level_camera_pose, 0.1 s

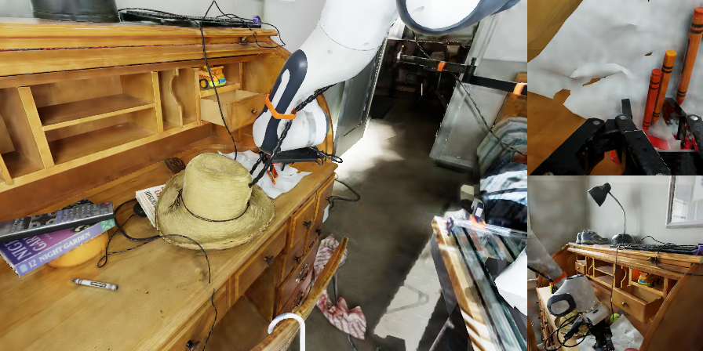R 69 421 831, -5 91 42, -99 1 -14, 33. Camera 439, 3 48 88, 100 -6 0
R517605458495591542401501486033

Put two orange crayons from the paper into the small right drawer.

hold
